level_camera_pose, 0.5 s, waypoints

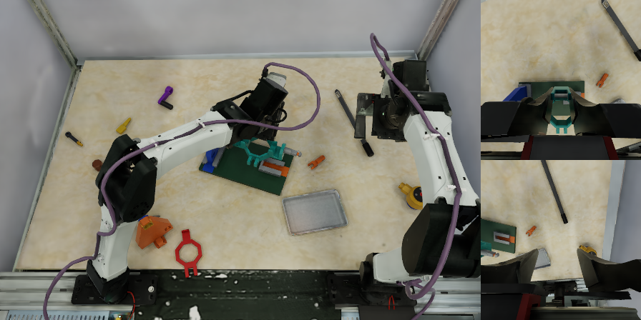R 300 773 493, 5 87 50, 100 0 -9, 86. L 35 830 560, 26 71 65, 93 -1 -36, 32. Camera 953, -3 87 49, 100 4 0
R575693373505587550600500491086 L509707390526571565593499464032

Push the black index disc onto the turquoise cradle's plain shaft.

R575693373505587549600500491086 L506708391525572565594499465000
